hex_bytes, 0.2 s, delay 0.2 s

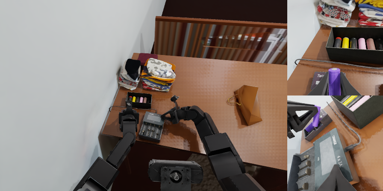R 100 827 526, -87 46 15, 41 53 74, 0. L -90 805 556, -9 44 89, 99 10 5, 17. Camera 871, -1 77 63, 100 1 0

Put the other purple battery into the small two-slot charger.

8087F78027FD8057F3FFF7817EE8018147AE80AFFF
